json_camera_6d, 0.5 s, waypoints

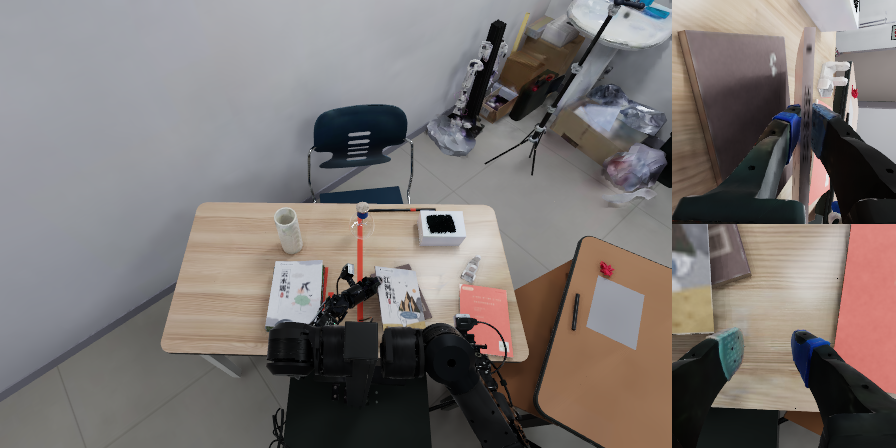R 350 339 1135, -5 -14 99, 100 5 6, 30. L 147 187 1216, 74 -30 60, 42 -49 -77, 4. Camera 1218, -2 -53 -85
{"right": {"position": [0.350, 0.339, 1.135], "rotation": [0.056, -0.989, -0.137, 0.997, 0.049, 0.055], "gripper": 0.030}, "left": {"position": [0.147, 0.187, 1.216], "rotation": [-0.523, -0.819, 0.234, 0.417, -0.486, -0.768], "gripper": 0.004}}

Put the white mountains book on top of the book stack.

{"right": {"position": [0.358, 0.333, 1.130], "rotation": [0.052, -0.987, -0.149, 0.997, 0.044, 0.057], "gripper": 0.030}, "left": {"position": [0.139, 0.146, 1.155], "rotation": [-0.537, -0.783, 0.315, 0.361, -0.550, -0.753], "gripper": 0.000}}
